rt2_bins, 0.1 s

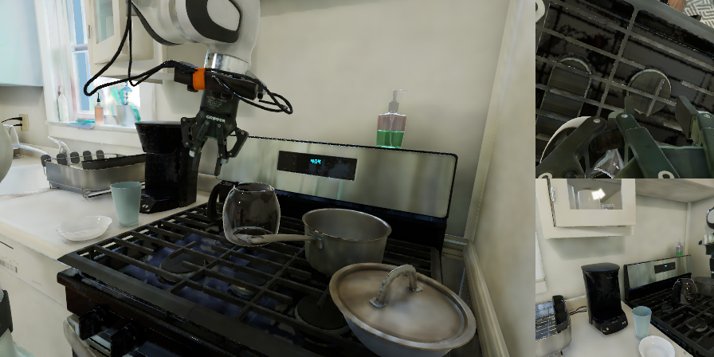R 386 -61 275, -16 12 -98, -36 92 17, 43. Camera -85 -459 389, 86 46 -21, 48 -87 4

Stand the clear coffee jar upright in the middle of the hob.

0 137 128 128 133 130 134 128
